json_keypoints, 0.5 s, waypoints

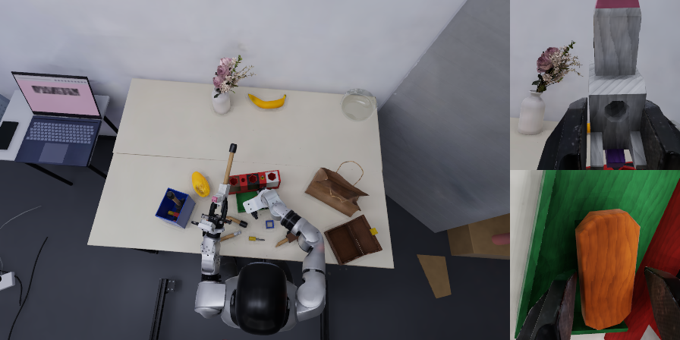R 363 12 25, 28 19 -94, 80 49 34, 43. L 295 151 219, 90 -15 42, -25 -95 20, 26. Camera 66 27 1124, 35 2 -93, 8 -100 1
{"right": {"points": [330.0, -10.8, 138.0, 338.1, -3.0, 14.4, 388.8, 27.9, 35.8]}, "left": {"points": [187.3, 168.8, 168.3, 289.1, 129.2, 223.1, 300.5, 172.8, 214.1]}}

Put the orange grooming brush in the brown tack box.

{"right": {"points": [330.2, -11.1, 137.8, 355.4, 7.3, 21.5, 371.5, 17.2, 28.2]}, "left": {"points": [187.5, 168.9, 168.1, 292.5, 141.5, 220.3, 297.5, 160.5, 216.4]}}
